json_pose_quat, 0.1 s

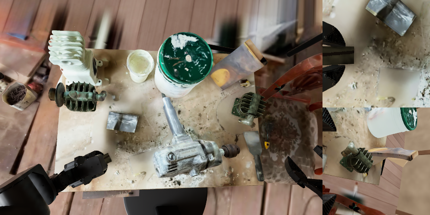R 258 -322 234, 77 25 -59, 29 -96 -3, 105. L 220 333 28, 17 -38 -91, -92 -40 0, 36. Camera 288 199 859, 17 -12 -98, -1 -99 12
{"right": {"position": [0.258, -0.322, 0.234], "rotation": [0.077, -0.883, -0.123, -0.445], "gripper": 0.105}, "left": {"position": [0.220, 0.333, 0.028], "rotation": [0.115, 0.816, -0.538, 0.178], "gripper": 0.036}}

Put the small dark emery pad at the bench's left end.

{"left": {"position": [0.218, 0.334, 0.022], "rotation": [0.116, 0.817, -0.537, 0.176], "gripper": 0.000}}
